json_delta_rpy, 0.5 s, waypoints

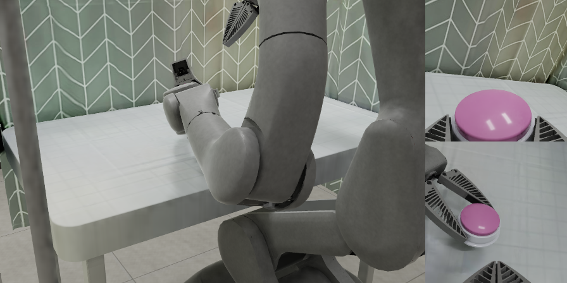R 507 -50 238, 13 49 -86, 98 7 19, 0. L 484 55 104, 79 -57 -23, -49 -81 32, 79. Camera -476 648 427, 78 -52 -36, -55 -83 1

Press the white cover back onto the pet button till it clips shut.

{"right": {"position": {"x": -0.3, "y": 0.1, "z": -0.3}}, "left": {"position": {"x": 2.6, "y": 0.9, "z": -38.4}, "rotation": {"roll": 18.9, "pitch": -2.6, "yaw": -1.0}, "grip": 0.33}}
